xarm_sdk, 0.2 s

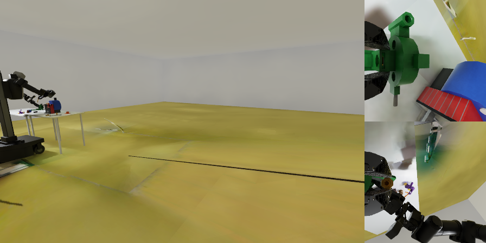R 353 21 302, -36 81 -46, 32 57 75, 20. L 439 212 115, 47 -53 -71, -75 -67 0, 38. Camera -1644 -3842 562, 90 38 -21, 39 -92 0
right.set_servo_cartesian([353.0, 20.7, 301.8, 121.7, -27.9, -172.3])
right.set_gripper_position(184)
left.set_servo_cartesian([439.2, 212.0, 115.0, -179.9, -45.1, -48.3])
left.set_gripper_position(349)

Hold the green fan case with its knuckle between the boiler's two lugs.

right.set_servo_cartesian([372.2, 6.2, 318.0, 138.3, -35.2, -180.6])
right.set_gripper_position(0)
left.set_servo_cartesian([394.0, 171.2, 115.7, -179.9, -45.1, -60.2])
left.set_gripper_position(0)
